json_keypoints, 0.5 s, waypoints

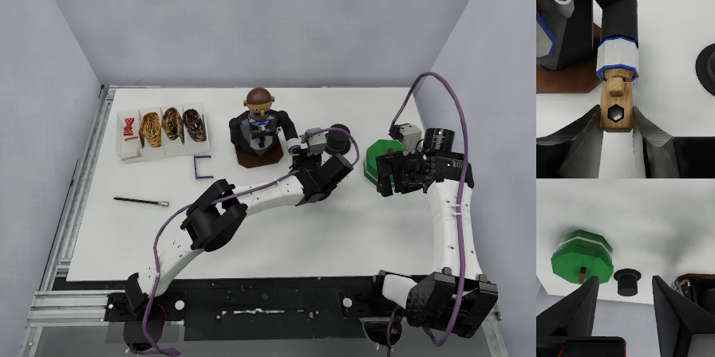R 265 -331 182, 55 16 -82, -27 96 0, 61. L 405 -109 90, 93 20 -31, 20 -98 0, 26. Camera -170 17 962, 50 -3 -87, -2 -100 3
{"right": {"points": [198.9, -349.8, 280.3, 275.6, -370.0, 181.7, 253.7, -292.4, 181.8]}, "left": {"points": [293.1, -132.2, 127.1, 409.5, -131.2, 89.9, 400.1, -86.3, 90.1]}}

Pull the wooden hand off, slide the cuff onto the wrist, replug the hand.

{"right": {"points": [199.4, -350.7, 280.4, 275.3, -370.2, 181.2, 253.9, -293.5, 181.7]}, "left": {"points": [300.7, -130.8, 129.9, 415.7, -125.8, 91.7, 408.6, -90.9, 91.5]}}
